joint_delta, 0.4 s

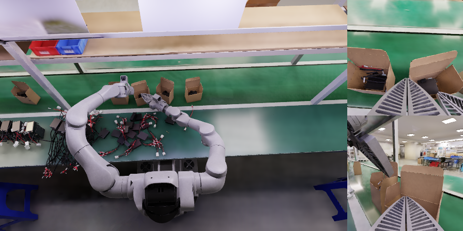R joints -22 -17 -104 -53 79 23 5, 737 165 126, 65 74 -15, 75 -66 0, 0. L joints -27 42 128 -82 -138 24 34, 751 251 174, 61 2 -79, 4 -100 0, 0. Camera -139 -45 1310, 50 -2 -87, -4 -100 0

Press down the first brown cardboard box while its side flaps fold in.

R492512503523499502509500 L502501502498504496500500
